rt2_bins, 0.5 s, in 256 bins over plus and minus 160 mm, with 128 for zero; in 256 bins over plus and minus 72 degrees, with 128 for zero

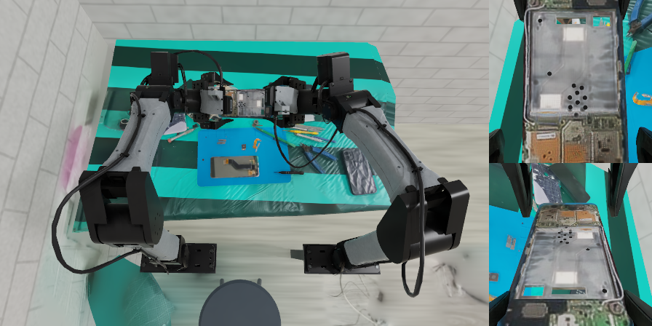R 384 -13 206, 28 79 -55, 89 1 46, 73. L 396 92 188, 29 -80 -53, -88 -1 -47, 90. Camera 29 49 824, 30 0 -95, 1 -100 1

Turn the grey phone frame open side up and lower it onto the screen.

0 128 128 128 128 128 128 100 130 127 127 127 127 128 22
